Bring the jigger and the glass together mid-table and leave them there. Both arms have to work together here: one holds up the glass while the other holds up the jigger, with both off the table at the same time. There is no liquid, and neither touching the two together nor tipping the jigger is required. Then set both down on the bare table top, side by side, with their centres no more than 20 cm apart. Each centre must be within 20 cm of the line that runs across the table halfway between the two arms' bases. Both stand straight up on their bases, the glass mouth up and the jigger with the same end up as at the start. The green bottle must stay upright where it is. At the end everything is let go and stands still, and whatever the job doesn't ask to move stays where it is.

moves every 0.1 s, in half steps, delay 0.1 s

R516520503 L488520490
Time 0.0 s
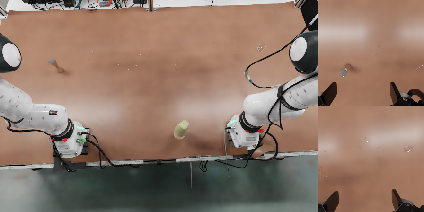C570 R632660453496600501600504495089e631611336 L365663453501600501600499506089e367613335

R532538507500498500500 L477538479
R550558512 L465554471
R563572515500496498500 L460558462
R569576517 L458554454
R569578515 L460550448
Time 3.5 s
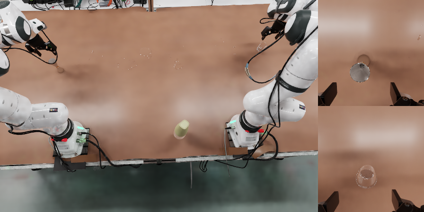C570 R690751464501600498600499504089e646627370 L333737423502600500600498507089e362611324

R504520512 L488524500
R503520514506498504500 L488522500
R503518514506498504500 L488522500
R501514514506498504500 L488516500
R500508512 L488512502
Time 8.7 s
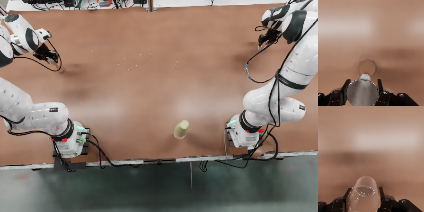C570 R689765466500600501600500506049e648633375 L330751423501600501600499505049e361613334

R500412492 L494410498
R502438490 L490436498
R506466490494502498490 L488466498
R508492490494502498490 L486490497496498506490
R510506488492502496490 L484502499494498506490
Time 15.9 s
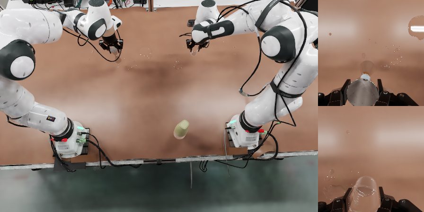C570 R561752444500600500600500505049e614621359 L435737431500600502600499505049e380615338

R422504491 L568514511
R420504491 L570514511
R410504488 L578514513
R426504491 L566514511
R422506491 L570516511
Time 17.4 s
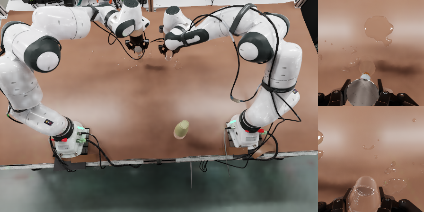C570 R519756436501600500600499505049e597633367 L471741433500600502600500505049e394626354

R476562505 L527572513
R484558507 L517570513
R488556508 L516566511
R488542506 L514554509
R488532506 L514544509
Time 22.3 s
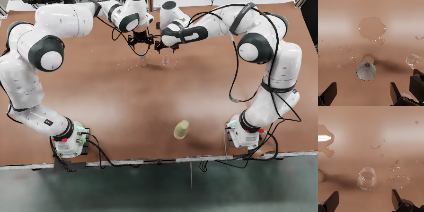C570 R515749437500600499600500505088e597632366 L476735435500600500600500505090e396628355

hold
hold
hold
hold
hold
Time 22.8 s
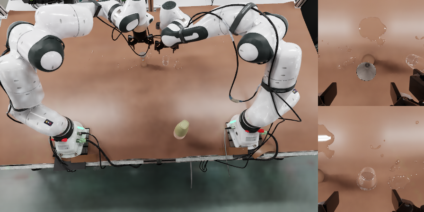C570 R515749437500600499600500505088e597632366 L476735435500600500600500505090e396628355

hold
hold
hold
hold
hold
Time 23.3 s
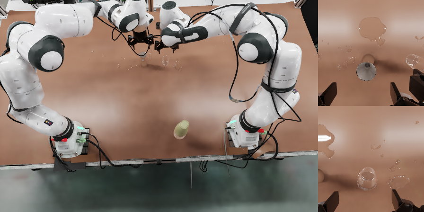C570 R515749437500600499600500505088e597632366 L476735435500600500600500505090e396628355

done
